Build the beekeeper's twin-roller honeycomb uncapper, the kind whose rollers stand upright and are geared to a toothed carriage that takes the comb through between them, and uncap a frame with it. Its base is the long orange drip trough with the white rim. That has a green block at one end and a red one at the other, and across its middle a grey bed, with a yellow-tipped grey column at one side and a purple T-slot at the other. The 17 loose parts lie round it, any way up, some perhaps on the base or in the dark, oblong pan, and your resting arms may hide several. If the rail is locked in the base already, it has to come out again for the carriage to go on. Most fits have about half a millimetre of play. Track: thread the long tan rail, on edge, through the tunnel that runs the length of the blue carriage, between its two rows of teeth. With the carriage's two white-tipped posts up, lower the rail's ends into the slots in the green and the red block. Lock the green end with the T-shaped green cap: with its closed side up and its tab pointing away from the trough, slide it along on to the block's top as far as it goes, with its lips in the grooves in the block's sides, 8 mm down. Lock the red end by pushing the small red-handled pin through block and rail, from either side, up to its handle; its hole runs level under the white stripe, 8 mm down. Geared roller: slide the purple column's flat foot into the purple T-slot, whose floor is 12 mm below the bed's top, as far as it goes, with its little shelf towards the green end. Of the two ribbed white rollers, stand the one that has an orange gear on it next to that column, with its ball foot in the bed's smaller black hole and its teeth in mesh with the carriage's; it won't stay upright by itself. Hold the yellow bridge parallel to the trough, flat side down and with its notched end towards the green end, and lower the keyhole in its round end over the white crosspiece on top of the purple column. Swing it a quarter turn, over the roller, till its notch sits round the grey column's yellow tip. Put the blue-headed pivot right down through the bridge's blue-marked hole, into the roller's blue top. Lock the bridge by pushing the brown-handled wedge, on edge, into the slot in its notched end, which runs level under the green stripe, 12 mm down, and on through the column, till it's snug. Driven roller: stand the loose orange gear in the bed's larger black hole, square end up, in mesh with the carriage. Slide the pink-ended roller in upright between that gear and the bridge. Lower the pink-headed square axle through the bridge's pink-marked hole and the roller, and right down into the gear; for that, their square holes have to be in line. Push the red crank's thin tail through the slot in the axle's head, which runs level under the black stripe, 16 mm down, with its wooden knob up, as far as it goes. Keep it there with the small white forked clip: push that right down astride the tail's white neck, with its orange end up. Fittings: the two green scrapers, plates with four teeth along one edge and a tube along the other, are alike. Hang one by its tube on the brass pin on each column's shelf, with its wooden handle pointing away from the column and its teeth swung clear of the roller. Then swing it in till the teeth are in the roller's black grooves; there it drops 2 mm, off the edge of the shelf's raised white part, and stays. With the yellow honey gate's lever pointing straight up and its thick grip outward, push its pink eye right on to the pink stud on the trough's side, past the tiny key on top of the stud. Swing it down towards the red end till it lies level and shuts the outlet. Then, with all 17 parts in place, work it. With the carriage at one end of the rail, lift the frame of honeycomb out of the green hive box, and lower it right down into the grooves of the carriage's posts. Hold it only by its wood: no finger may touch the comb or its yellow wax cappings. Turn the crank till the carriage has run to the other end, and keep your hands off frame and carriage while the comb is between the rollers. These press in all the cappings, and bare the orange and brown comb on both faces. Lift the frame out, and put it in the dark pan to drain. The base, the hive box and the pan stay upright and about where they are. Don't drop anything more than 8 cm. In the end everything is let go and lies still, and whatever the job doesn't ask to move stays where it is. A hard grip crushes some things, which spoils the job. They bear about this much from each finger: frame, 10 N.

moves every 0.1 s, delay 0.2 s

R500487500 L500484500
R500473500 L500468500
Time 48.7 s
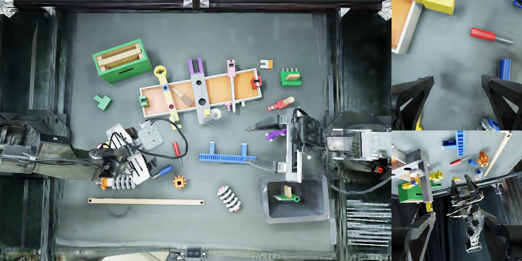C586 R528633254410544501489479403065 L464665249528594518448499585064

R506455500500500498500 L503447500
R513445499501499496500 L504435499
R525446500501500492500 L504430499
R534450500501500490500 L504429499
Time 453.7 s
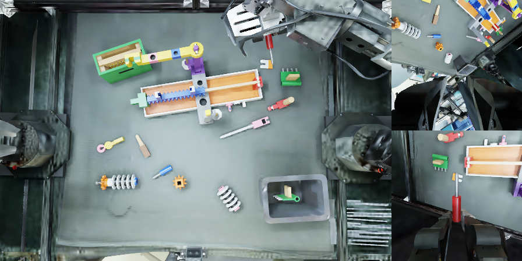C586 R540619309526595517405528487013 L423593253567574496447545428027

R506522521499501494490
R504524519499501495490
R502529519498500495490
R502536522498500494490
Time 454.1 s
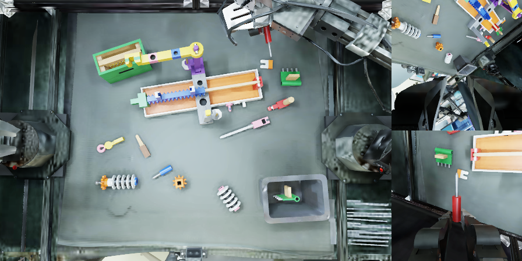C586 R542628317534593515407536489013 L423593253567574496447545428027

R502524517499501496490
R502526514498501496490
R500532512498500495490
R501539514498500494490
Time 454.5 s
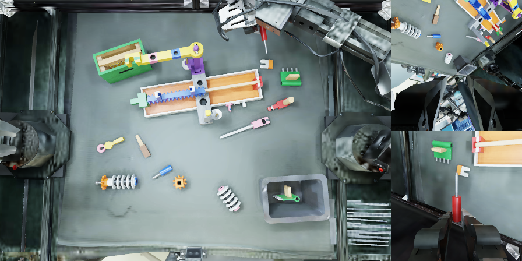C586 R543638322539591512409541489013 L423593253567574496447545428027

R501527510498500496490
R500527505498500497490
R499531501498500497490
R498536499498500496490
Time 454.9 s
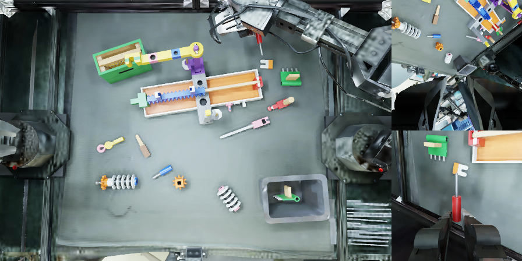C586 R542649325544589509412545487013 L423593253567574496447545428027

R499529497498500497490
R500523492499500497490
R500519487
R499517485499500498490
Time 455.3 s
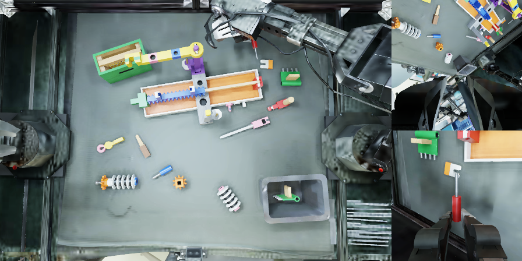C586 R542658325547588508413547488013 L423593253567574496447545428027

R500515486
R502510487
R503507487
R502504487
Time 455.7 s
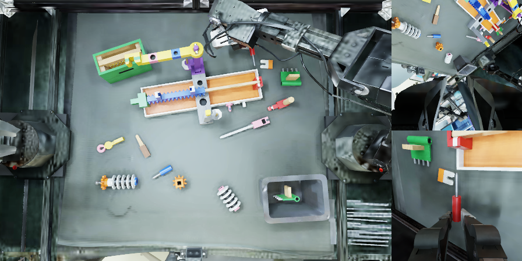C586 R541662321547588507413548488013 L423593253567574496447545428027

R502500488
R501498491
R501497491
R501496491
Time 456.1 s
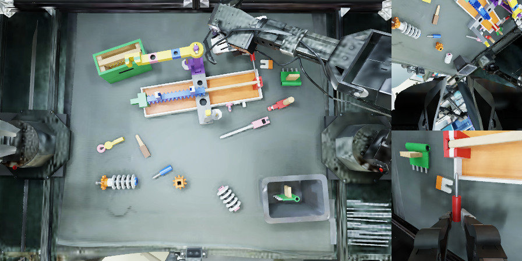C586 R542664318549587506414549487013 L423593253567574496447545428027

R500496492
R500496495
R500496496
R500496497
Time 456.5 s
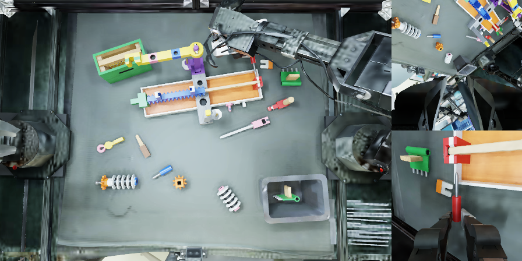C586 R542664317549587506414549487013 L423593253567574496447545428027

R500496497
R500496497
R500496496
R500496496
R500497497
R500497498
R500498498
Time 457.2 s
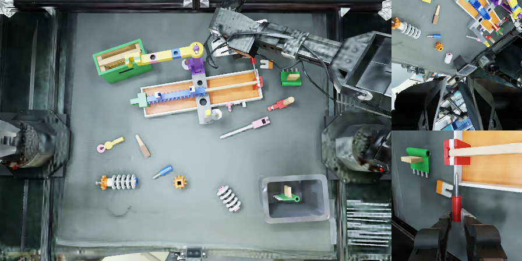C586 R542664316549587506414549487013 L423593253567574496447545428027

R500498498
R500498498
R500498498
R500498499
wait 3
R501499498
R501499496
R501499496
